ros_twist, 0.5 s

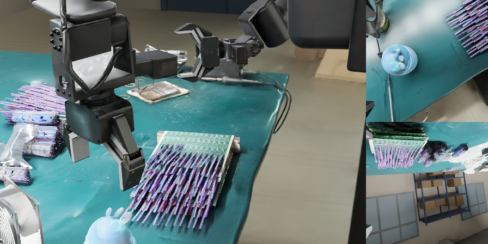R 339 -75 176, 81 59 -3, 10 -9 99, 107. L 185 611 191, -2 -3 -100, -89 46 1, 107. Camera -139 1218 561, 30 -87 -38, -94 -33 0

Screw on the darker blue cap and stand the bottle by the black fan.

finished: true
